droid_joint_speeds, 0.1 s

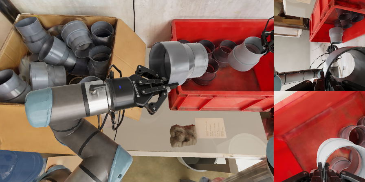R joints 67 -70 71 -90 -90 7, 635 -426 296, 0 0 -100, 50 86 0, 7. L joints 56 -114 125 -174 -126 13, 359 32 507, 32 -92 -24, 95 32 3, 6. Camera 169 111 890, 40 3 -91, 3 -100 -2

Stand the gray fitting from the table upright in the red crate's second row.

[0.00, 0.00, 0.00, 0.00, 0.00, 0.00, 1.00, 0.00, 0.00, 0.00, 0.00, 0.00, 0.00, 1.00]
